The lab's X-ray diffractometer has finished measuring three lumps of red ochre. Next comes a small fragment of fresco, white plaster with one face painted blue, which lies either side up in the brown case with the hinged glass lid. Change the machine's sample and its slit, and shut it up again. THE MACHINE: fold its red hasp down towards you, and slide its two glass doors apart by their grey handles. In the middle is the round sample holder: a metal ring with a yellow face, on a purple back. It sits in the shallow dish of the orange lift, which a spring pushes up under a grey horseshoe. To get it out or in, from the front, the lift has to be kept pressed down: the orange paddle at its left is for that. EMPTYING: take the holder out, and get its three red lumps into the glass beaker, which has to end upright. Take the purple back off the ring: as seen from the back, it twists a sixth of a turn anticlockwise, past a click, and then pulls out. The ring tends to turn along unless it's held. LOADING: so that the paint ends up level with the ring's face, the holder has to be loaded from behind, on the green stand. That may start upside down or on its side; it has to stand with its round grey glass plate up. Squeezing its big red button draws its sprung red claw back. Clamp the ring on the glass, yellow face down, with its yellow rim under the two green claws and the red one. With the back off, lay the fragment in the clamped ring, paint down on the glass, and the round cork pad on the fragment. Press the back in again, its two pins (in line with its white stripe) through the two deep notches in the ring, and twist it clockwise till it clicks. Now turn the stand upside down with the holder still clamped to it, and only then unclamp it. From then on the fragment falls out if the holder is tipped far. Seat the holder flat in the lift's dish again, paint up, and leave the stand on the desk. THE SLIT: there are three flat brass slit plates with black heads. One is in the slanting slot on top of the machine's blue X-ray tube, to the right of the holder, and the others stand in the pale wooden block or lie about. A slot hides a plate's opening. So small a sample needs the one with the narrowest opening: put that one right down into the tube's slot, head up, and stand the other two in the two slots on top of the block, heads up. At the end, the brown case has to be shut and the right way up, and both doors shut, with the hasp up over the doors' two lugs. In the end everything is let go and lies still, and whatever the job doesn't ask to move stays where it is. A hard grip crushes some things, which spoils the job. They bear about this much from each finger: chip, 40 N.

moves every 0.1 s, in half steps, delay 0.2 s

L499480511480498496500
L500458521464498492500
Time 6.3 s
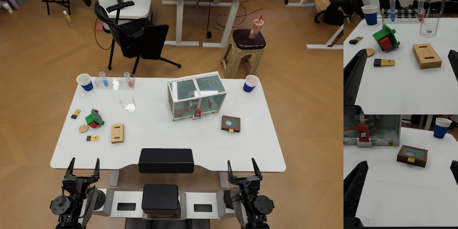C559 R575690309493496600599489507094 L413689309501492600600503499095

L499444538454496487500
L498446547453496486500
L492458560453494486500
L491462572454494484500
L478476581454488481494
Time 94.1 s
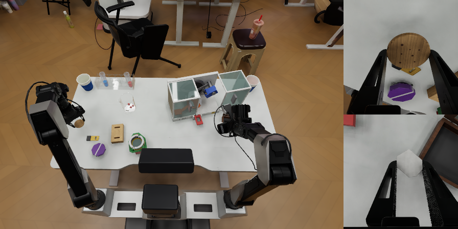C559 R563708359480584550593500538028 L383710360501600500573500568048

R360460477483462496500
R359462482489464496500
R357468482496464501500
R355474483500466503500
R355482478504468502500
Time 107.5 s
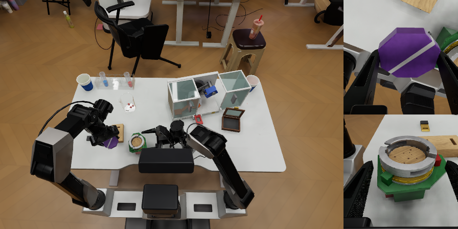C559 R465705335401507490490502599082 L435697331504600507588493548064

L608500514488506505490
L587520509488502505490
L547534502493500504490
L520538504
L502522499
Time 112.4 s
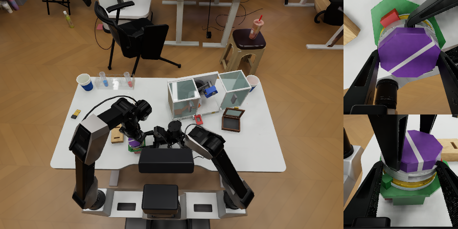C559 R463705334401507490490499599060 L459704335498600500587501450064

L506502498
L506500498
L507500499
L507500499
L507500499
L507500499
L507500499
L507500499
L504500499
L504500499
L504500499
L504500499
L504500499
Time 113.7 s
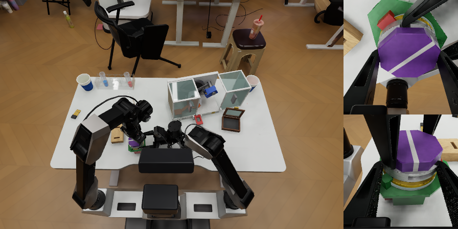C559 R463705334401507490490499599060 L459704335498600499582502443064

L504500499502518499490
L504500499500536500490
L506500500500526500490
L504502499499508498490
L506502498
L506502498
L506502498
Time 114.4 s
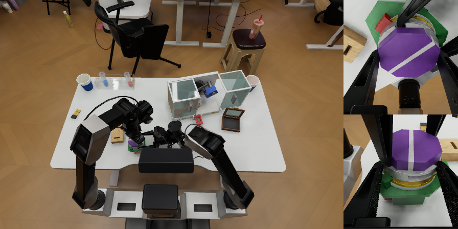C559 R463705334401507490490499600060 L459704335498600500572502431064

L506502498
L506502498
L506502498
L506502498
L506502498
L506502498
L506502498
L506502498
L506502498
L506502498
R499500498500500500523 L506502498
R499500498500500500523 L506502498
R498500501500502500514 L503502497
R501492504 L493502501
R502490506 L493500501
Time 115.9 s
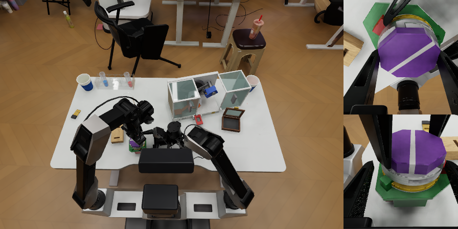C559 R462707333401508490490500599081 L461704334500600499571500430064

R503492503 L494500502
R503496503 L493502501
R501496502 L493500501
L496500501
R535498504
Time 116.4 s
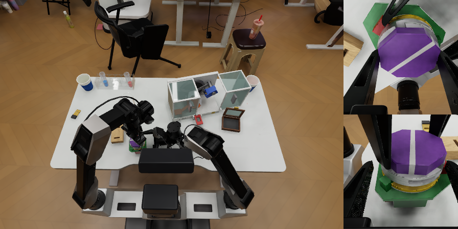C559 R462706333401508490490500599082 L461704334500600499571500430064

R570500507
R570494513483502496500
R547486514469504492500
R507446520447504488500 L500476500
R480414528429504485500 L500452500
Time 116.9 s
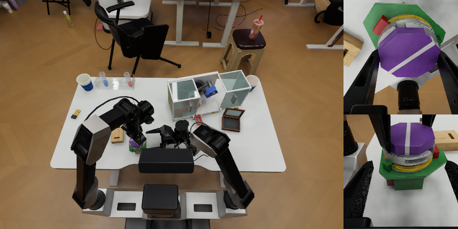C559 R472705335401508490491507599082 L461704334500600499571500430064

R478370538427504490500 L498436483507508499490
R488352537428504491500 L497426463516518497490
R497400527462504496500 L498446467513514497490
R501454513494500502500 L501470483506506495490
L500490497
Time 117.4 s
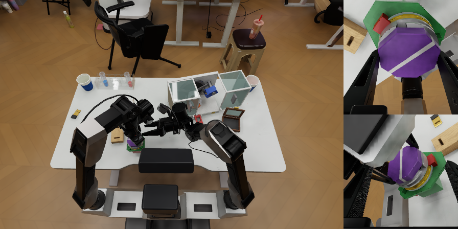C559 R469683341402513486498564577082 L460695331497600502567503426064

R501512502 L498494501
R501504502 L497490500
L499490498
L499492498
L500494500
